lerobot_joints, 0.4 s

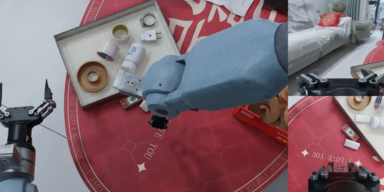R joints 67 77 -120 114 128 -33 12, 375 -91 99, 5 -1 -100, 84 -53 5, 32. L joints 73 -80 -31 -114 -8 24 7, 534 198 127, 94 -17 -29, -18 -98 -1, 104. Camera 164 7 1101, 26 -7 -96, -26 -97 0
{"right_j1.pos": 66.9, "right_j2.pos": 77.4, "right_j3.pos": -119.6, "right_j4.pos": 113.6, "right_j5.pos": 127.7, "right_j6.pos": -32.8, "right_j7.pos": 11.5, "right_grip.pos": 31, "left_j1.pos": 72.7, "left_j2.pos": -80.1, "left_j3.pos": -30.6, "left_j4.pos": -114.3, "left_j5.pos": -7.9, "left_j6.pos": 24.4, "left_j7.pos": 6.8, "left_grip.pos": 100}

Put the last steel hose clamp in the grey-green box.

{"right_j1.pos": 65.0, "right_j2.pos": 77.5, "right_j3.pos": -120.1, "right_j4.pos": 105.9, "right_j5.pos": 132.3, "right_j6.pos": -34.2, "right_j7.pos": 11.2, "right_grip.pos": 0, "left_j1.pos": 72.7, "left_j2.pos": -80.1, "left_j3.pos": -30.6, "left_j4.pos": -114.3, "left_j5.pos": -7.9, "left_j6.pos": 24.4, "left_j7.pos": 6.8, "left_grip.pos": 100}
